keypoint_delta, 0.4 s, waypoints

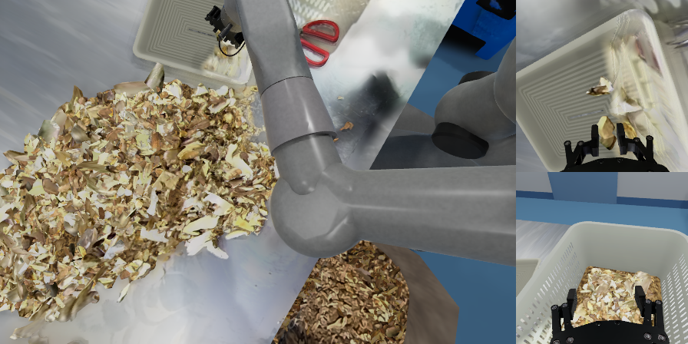R 220 456 697, -92 29 25, 26 -1 96, 71. L -75 712 373, -28 93 26, 74 38 -56, 22. Camera 768, 1 100 8, 100 -1 0

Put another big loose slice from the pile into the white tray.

L501523500485492513517509488
